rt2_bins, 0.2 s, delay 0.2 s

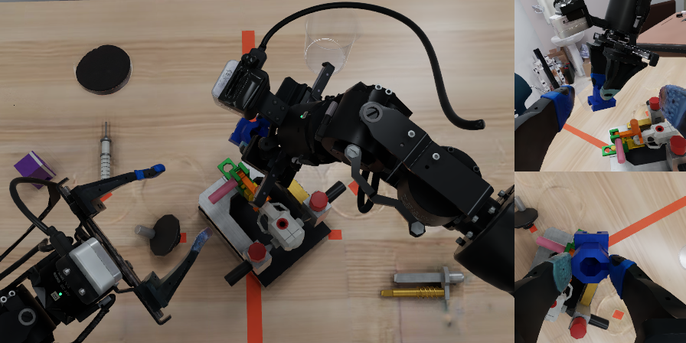R 372 -11 190, 31 46 -83, 87 -49 6, 30. L 279 62 259, 56 -82 9, -78 -56 -28, 69. Camera 129 -4 816, 30 -1 -95, -4 -100 0

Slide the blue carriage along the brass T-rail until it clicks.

0 133 125 112 115 141 106 255 122 133 113 121 155 132 67
